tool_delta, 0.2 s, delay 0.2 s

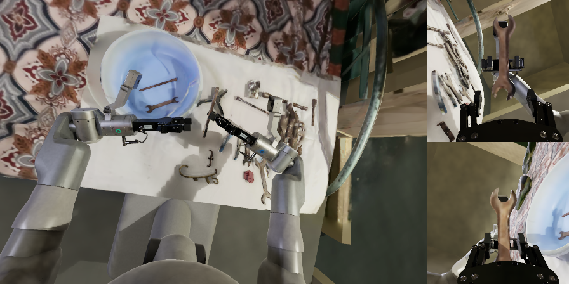R 106 498 84, -87 -10 47, 9 93 36, 39. L 31 515 62, 99 -11 2, -9 -93 -36, 64. Camera 713, 21 98 2, 98 -21 0

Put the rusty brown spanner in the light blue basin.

R501499501501500500461 L499501515500500500492
